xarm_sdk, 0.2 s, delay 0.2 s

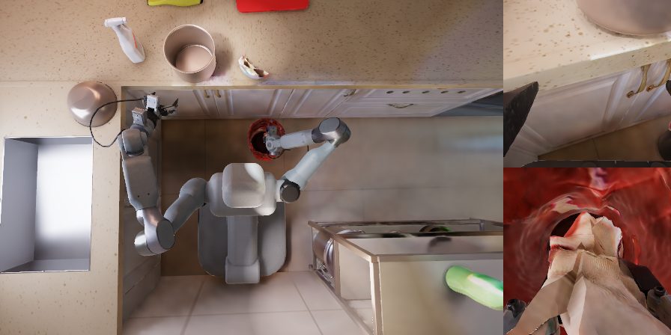R 339 -181 280, 30 -1 -96, -1 -100 0, 42. L 424 321 840, 79 -24 -57, -29 -96 1, 101. Camera 20 8 1942, 8 -4 -100, -3 -100 4
right.set_servo_cartesian([339.3, -181.2, 279.5, 179.8, -17.3, -0.4])
right.set_gripper_position(351)
left.set_servo_cartesian([424.3, 321.2, 839.5, 178.8, -55.4, -15.8])
left.set_gripper_position(850)

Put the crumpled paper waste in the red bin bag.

right.set_servo_cartesian([344.2, -176.1, 215.3, 180.0, -17.0, -0.6])
right.set_gripper_position(295)
